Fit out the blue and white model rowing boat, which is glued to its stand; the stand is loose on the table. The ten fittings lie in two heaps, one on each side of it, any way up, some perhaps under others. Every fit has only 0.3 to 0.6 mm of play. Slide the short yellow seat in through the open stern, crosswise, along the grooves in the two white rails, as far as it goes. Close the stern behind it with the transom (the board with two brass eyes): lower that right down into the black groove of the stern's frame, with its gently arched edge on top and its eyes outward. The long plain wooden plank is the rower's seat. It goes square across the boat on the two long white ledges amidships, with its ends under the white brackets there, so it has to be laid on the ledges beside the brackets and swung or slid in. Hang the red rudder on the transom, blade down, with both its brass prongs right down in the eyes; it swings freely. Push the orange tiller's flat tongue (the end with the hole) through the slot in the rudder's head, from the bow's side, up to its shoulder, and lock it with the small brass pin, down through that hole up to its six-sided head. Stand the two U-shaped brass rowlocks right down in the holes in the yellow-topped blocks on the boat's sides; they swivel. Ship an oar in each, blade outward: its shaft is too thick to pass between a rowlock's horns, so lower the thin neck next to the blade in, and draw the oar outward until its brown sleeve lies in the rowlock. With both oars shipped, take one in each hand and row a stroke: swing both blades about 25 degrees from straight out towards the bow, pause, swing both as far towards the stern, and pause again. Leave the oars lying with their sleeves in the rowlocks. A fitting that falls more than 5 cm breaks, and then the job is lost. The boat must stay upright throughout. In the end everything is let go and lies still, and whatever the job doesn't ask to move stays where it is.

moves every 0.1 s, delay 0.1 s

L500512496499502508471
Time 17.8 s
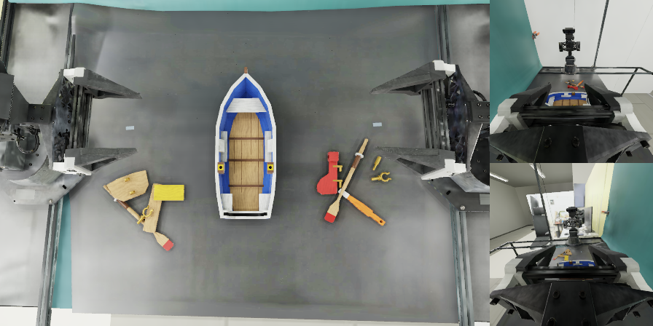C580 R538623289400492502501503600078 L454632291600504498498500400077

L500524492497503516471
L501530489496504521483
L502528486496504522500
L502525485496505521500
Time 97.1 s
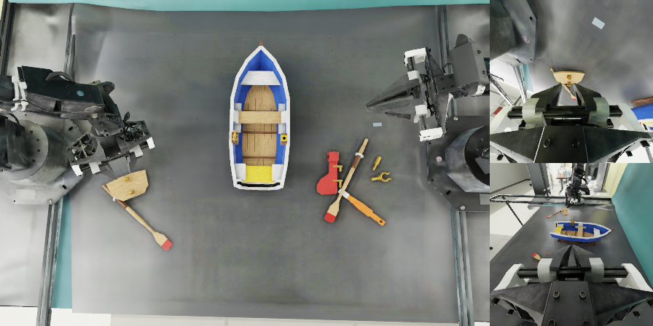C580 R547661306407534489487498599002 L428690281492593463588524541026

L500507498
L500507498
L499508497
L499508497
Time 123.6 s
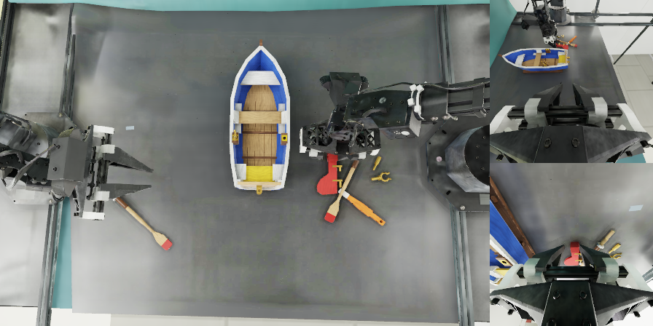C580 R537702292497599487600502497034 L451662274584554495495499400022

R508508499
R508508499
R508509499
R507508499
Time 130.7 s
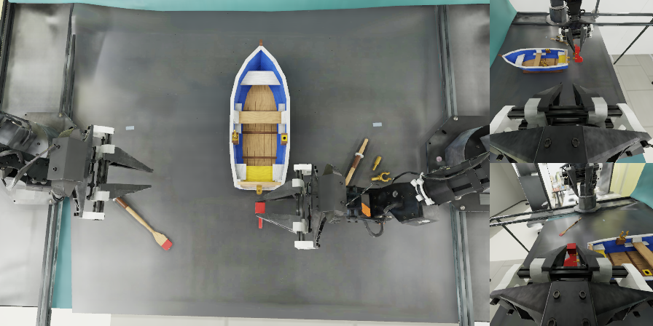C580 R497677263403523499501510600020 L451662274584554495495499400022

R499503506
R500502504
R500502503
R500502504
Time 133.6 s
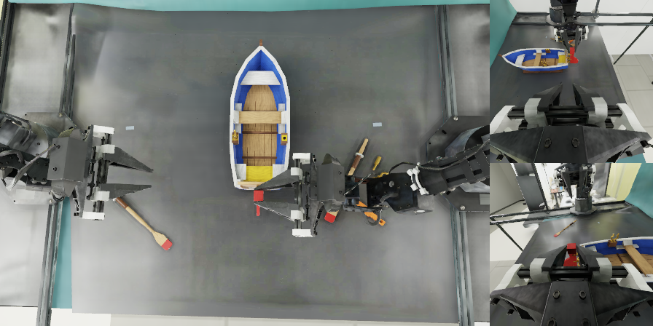C580 R497677268402522501502507600020 L451662274584554495495499400022

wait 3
R500502498
R500505499
R500504499
R500505499
R500505499
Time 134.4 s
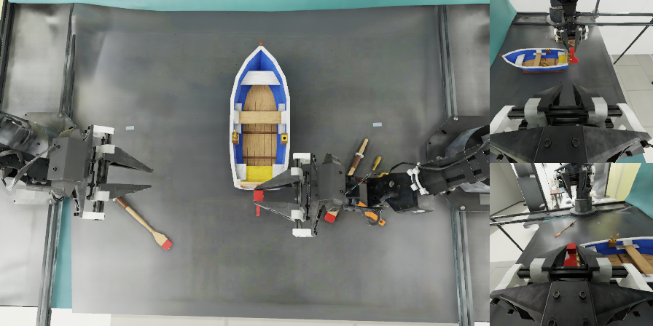C580 R497677268402521501502507600020 L451662274584554495495499400022

R500505499
R500505499
R500504499
R500503500
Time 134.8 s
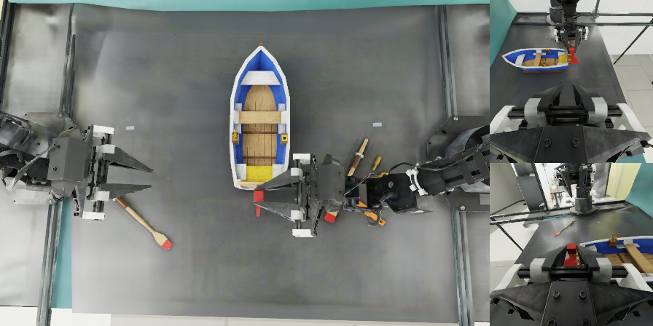C580 R497678268402522501502507600020 L451662274584554495495499400022

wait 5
R500501500
hold
hold
R500501500
hold
hold
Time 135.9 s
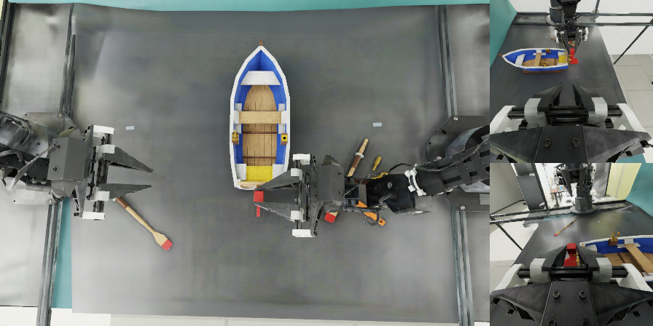C580 R497679268402522501502507600020 L451662274584554495495499400022

R500502500
R500503500
R500504500
R500506500
R500500500500500500490
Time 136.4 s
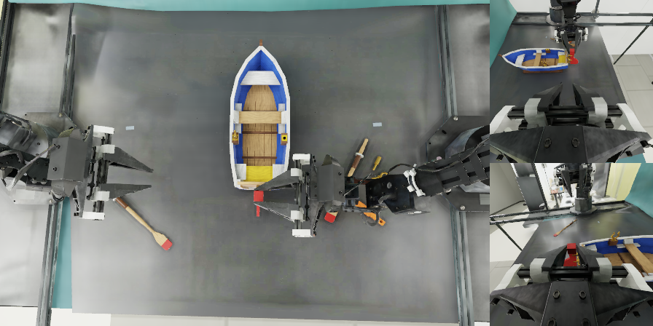C580 R497679268402521501502507600020 L451662274584554495495499400022

hold
hold
hold
R500501500
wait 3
R500502500
hold
R500501501
R500502501
R500502502
hold
R500502500
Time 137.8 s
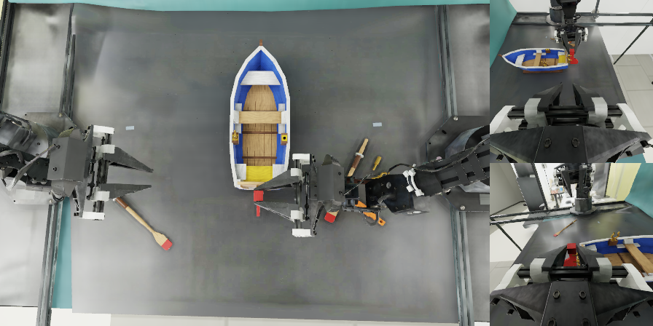C580 R497679268402521501502507600020 L451662274584554495495499400022

R500502499
R500502499
R500502499
R500502499
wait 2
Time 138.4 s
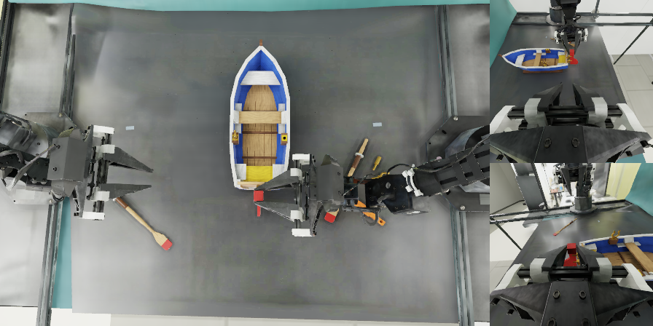C580 R497680268402522501502507600020 L451662274584554495495499400022

R500499499
hold
R501499499
hold
R501499501
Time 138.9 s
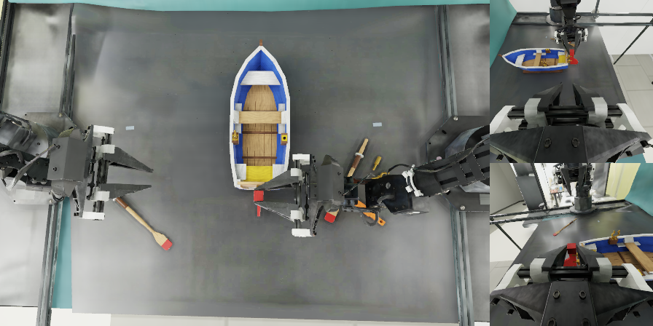C580 R497680268402521501503507600020 L451662274584554495495499400022

hold
R500499501
hold
R500500501
R500501501
R500502500
R500503500
R500504500
R500505500
R500507500
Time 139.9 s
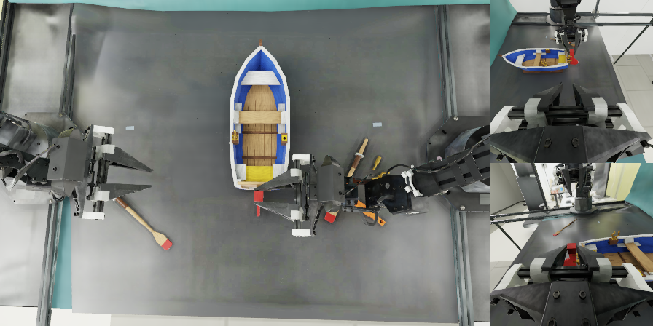C580 R497680268402520501502506600020 L451662274584554495495499400022

R500507500
R500507500
R500503500
R500502500
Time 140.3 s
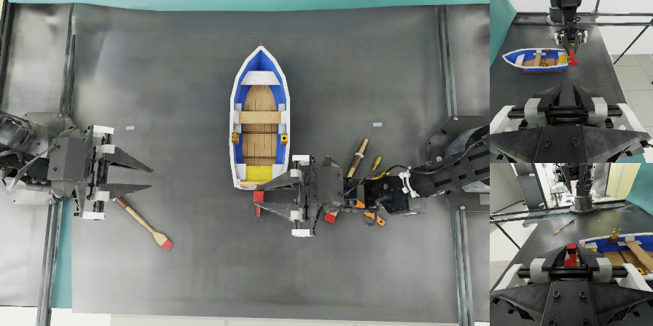C580 R497681268402521501502506600020 L451662274584554495495499400022

R500502500
R500502500
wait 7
R500501500500500500519
R500500500500500500519
R500501500500500500515
R499497500
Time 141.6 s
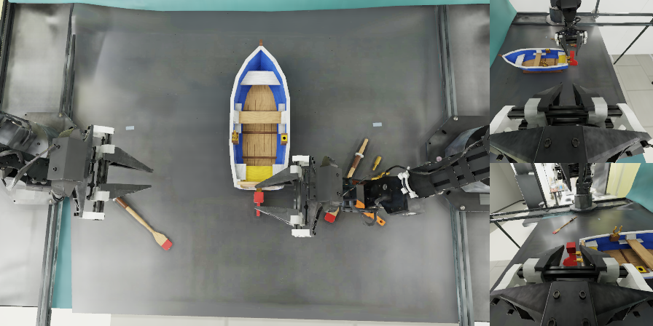C580 R497682268402522501502507600036 L451662274584554495495499400022

R499497500
R499497500
R499497501
R502495500
R506493500
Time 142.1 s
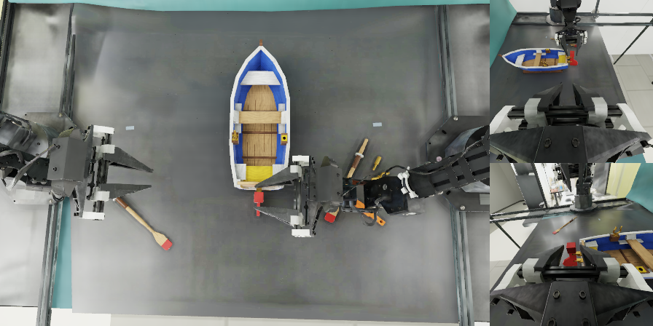C580 R497682268402521501502507600037 L451662274584554495495499400022

R513487501
R519484501
R527485503500499496500
R534487505500498492500
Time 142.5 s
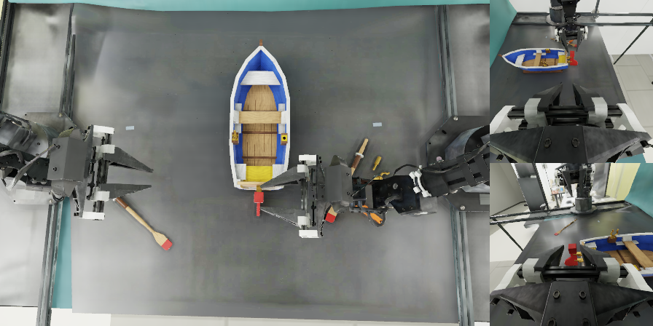C580 R501678268402521500502507600037 L451662274584554495495499400022

R540495507500496487500
R543503509499494484500
R532507508499496487500
R532509510500497486500
